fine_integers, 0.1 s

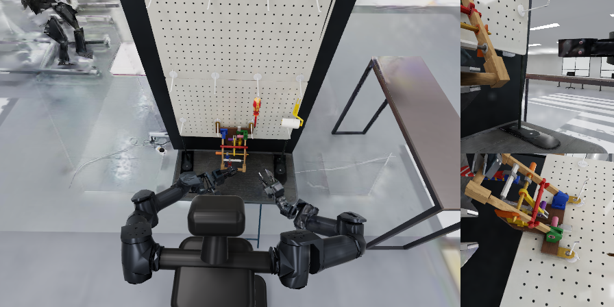R 477 -202 248, 90 44 -3, 44 -88 20, 29. L 530 -54 192, 48 -87 -2, -6 -1 -100, 15. Camera -149 -43 1369, 55 1 -83, 3 -100 1
47702,-20168,24830,-20167,-6898,-20541,2899,52980,-5351,19195,-5622,19634,-19532,1493

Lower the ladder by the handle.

47695,-20176,24830,-20158,-6901,-20543,2966,54177,-5119,18571,-5104,19343,-19333,0
